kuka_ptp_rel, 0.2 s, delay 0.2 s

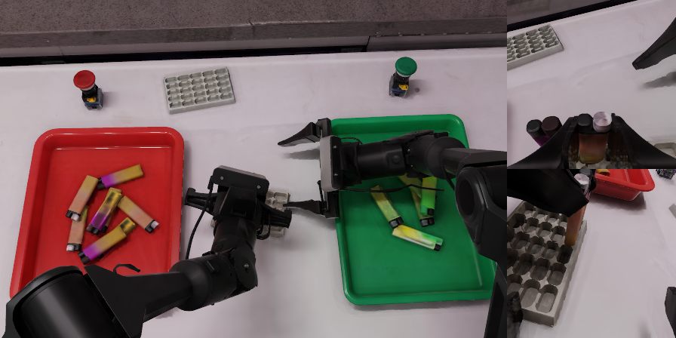R joints 3 129 -66 -97 -62 22, 386 -80 33, 12 88 -46, 97 0 24, 100. L joints -56 116 -56 -69 -41 44, 362 -5 69, 85 -14 -50, -24 -96 -13, 22. Camera -2 0 871, 43 -2 -90, -6 -100 0

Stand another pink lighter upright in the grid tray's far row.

R: GRIP(99.7)
L: PTP_REL {A1 -0.10, A2 0.10, A3 0.10, A4 0.40, A5 -0.56, A6 -0.48}
L: GRIP(34.3)
